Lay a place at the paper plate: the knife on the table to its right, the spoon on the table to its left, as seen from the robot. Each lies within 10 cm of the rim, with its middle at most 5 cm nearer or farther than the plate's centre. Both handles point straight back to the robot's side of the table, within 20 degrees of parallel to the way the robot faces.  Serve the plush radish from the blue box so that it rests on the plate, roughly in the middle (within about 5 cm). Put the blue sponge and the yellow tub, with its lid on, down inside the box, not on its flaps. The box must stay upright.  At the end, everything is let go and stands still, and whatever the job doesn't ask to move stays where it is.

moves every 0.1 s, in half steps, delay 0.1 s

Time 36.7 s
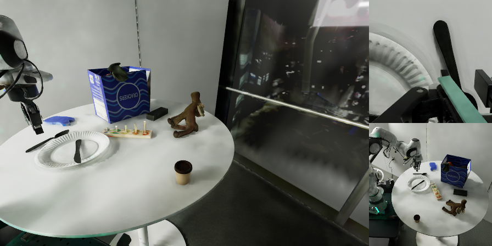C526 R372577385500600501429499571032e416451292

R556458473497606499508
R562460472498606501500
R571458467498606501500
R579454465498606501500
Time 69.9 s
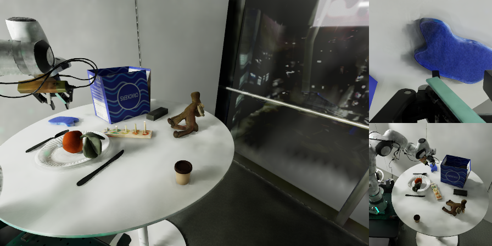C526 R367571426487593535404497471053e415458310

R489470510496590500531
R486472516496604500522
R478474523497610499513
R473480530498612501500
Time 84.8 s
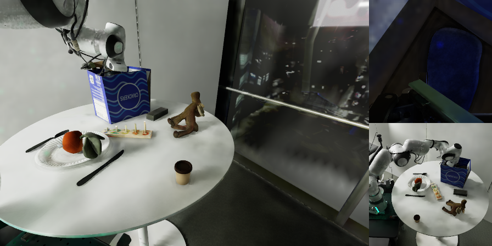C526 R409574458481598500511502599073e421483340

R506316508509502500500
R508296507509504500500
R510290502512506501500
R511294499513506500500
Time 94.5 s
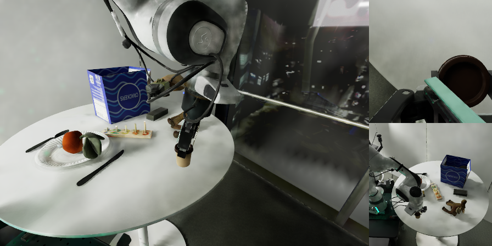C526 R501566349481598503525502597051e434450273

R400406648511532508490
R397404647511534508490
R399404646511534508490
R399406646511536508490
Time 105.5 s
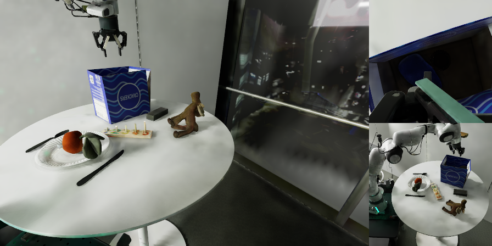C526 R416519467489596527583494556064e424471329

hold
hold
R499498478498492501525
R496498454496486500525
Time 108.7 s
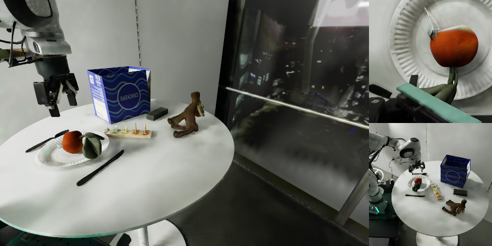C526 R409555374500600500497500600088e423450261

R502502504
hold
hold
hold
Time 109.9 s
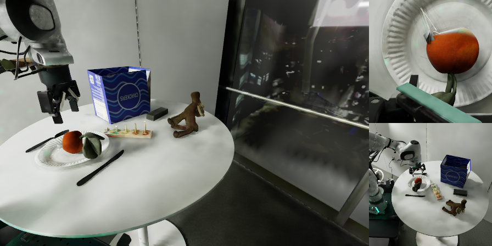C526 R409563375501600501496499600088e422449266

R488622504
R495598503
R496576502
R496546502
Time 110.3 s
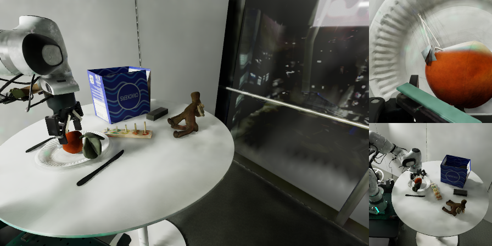C526 R407581375500600500495500600088e421449277

R498522501
R498506501
hold
R498498501499504498460
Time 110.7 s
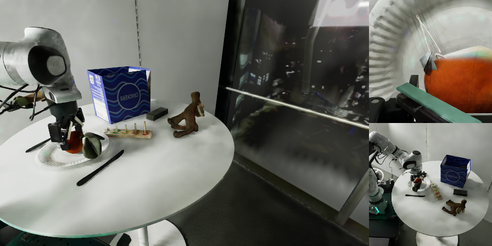C526 R407585375500600499495501600088e421449282

R500498500499504498460
R500498500499504498460
R500498500499502498460
R502498499499500498460
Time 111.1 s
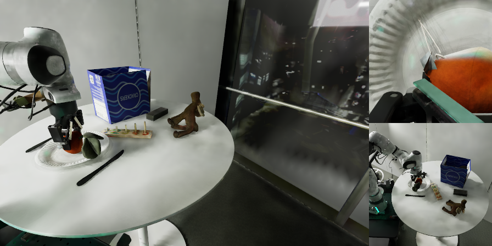C526 R407585376500600499497501600066e421449282

R502498499499500498460
R502478499499500498460
R500458500
R499460498
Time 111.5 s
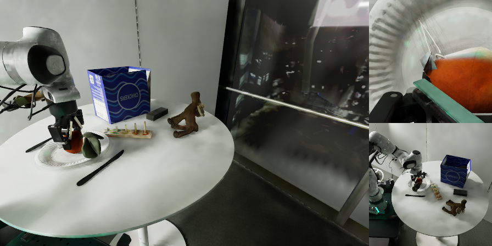C526 R407584376500600499497501600067e421449282

R501466497
R500478496
R501488493
R499492494
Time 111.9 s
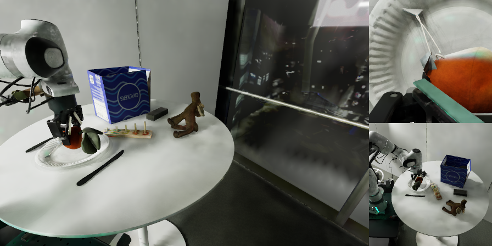C526 R407581376501600500497500600067e421449279

R499492494
R499492494
R498492496
R499494498
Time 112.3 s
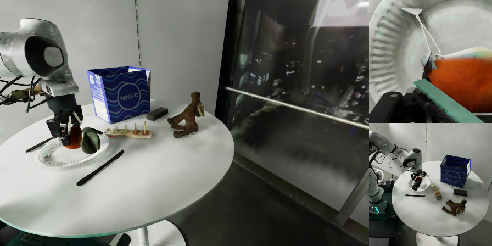C526 R407580376501600499497501600067e421449279

hold
hold
hold
hold
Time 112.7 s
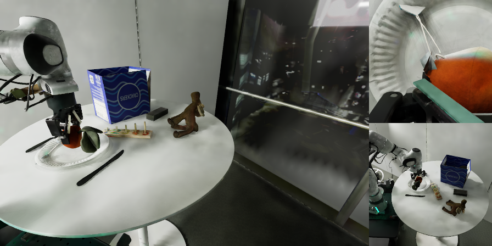C526 R407580376501600499497501600066e421449278

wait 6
R482508514
R468512530
R466524534
R470536534
R483534527
R489528522
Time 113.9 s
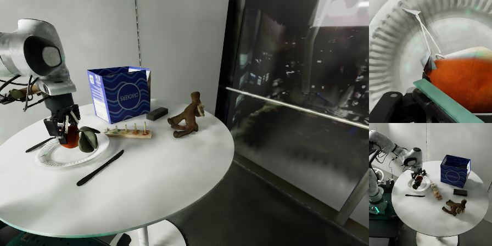C526 R404581377501600498496502600066e421449282

R494518519503502501522
R496510518504502500522
R496506518504502500522
R497504515504502500514
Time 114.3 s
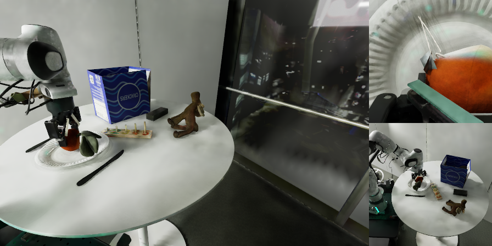C526 R403584378500600498496502600078e421450285

R498506513503502501505
R498506508
R500506504
hold
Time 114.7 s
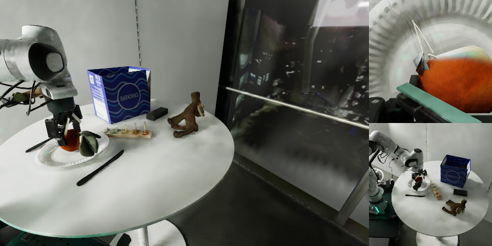C526 R402584380500600499497501600088e421450286

hold
hold
hold
hold
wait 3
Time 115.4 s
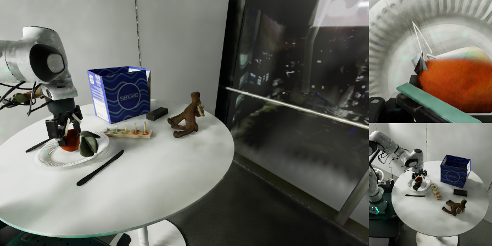C526 R402585380500600499497501600088e421450286

hold
R499470498
R499444498
R501400497
R502364492
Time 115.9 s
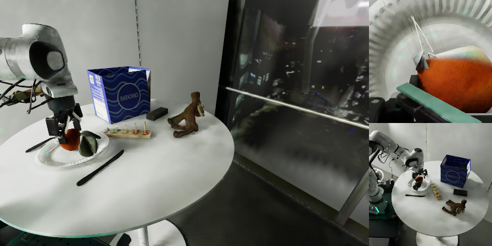C526 R402582381500600500497500600088e421450284

R501334488
R498320483
R496344480
R493374479
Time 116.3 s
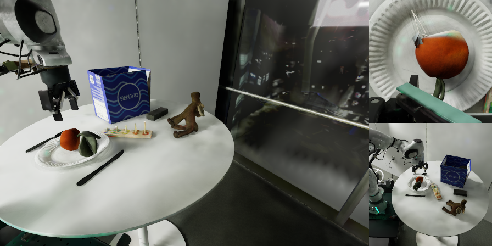C526 R404559383502600501498499600088e421449273

R491428480496498505500
R489468483494498506500
R489492483494496506500
R490500485494496506500
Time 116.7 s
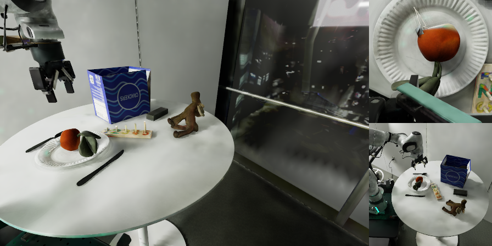C526 R404547382503600502498498600088e421449266

R488502486494496506500
R488500486494496506500
R490500489496498505500
R493498495
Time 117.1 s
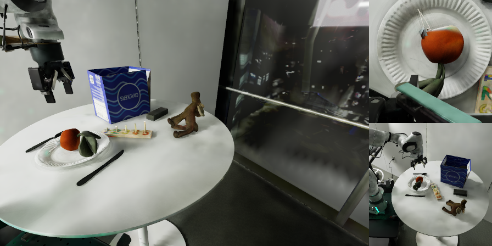C526 R403547381502600500498500600088e421449266

R496498497
hold
hold
hold
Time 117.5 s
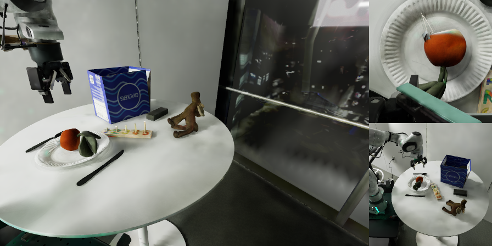C526 R402547380501600499497501600088e421449266

hold
hold
hold
hold
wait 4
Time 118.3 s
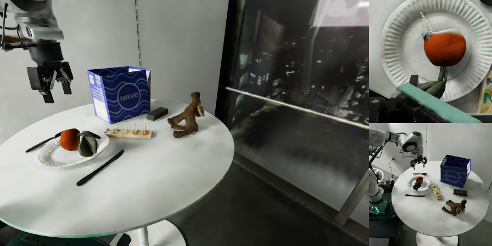C526 R403547380501600499497501600088e421449266

hold
hold
hold
hold
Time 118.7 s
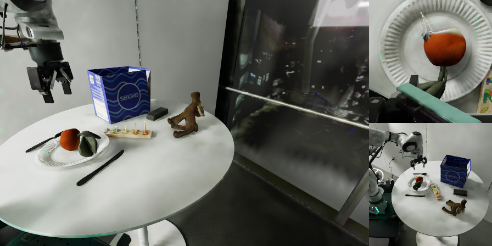C526 R403547380501600499497501600088e421449266

hold
hold
hold
hold
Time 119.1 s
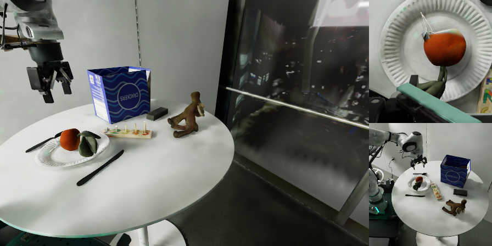C526 R403547380501600499497501600088e421449266

done
